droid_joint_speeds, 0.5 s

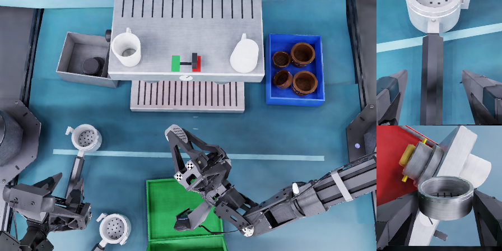R joints 26 27 19 -99 77 15, -19 27 171, 75 66 -3, -32 41 85, 43. L joints -58 15 40 36 82 -157, -93 269 56, 80 -18 -57, -21 -98 1, 46. Camera -173 -2 801, 27 1 -96, 2 -100 -1

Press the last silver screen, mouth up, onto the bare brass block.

[-0.12, 0.15, -0.02, -0.15, 0.07, 1.24, 1.00, 0.00, 0.00, -0.01, -0.01, 0.01, 0.01, 0.34]
